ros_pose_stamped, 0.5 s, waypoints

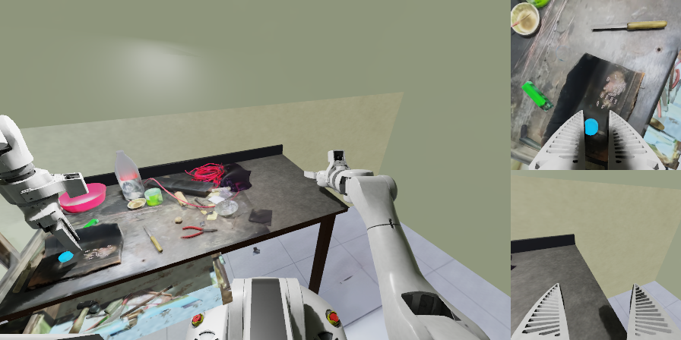R 515 -245 94, 91 -2 -41, -2 -100 1, 119. L 178 553 62, 7 -1 -100, -74 -67 -5, 41. Base. Camera -239 23 527, 88 1 -48, 0 -100 -1
right_pose: {position: {x: 0.5152, y: -0.2447, z: 0.0937}, orientation: {x: 0.841, y: -0.003, z: 0.541, w: 0.009}}
right_gripper: {position: 0.1190}
left_pose: {position: {x: 0.1780, y: 0.5528, z: 0.0625}, orientation: {x: -0.912, y: 0.408, z: -0.035, w: 0.011}}
left_gripper: {position: 0.0406}
base: {forward: 0.0000, left: 0.0000, turn_left: 0.000}

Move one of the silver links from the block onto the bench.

right_pose: {position: {x: 0.5152, y: -0.2446, z: 0.0937}, orientation: {x: 0.842, y: -0.003, z: 0.540, w: 0.009}}
left_pose: {position: {x: 0.1986, y: 0.4771, z: 0.0602}, orientation: {x: -0.770, y: 0.637, z: -0.012, w: 0.011}}
left_gripper: {position: 0.0423}
base: {forward: -0.0001, left: 0.0001, turn_left: 0.000}
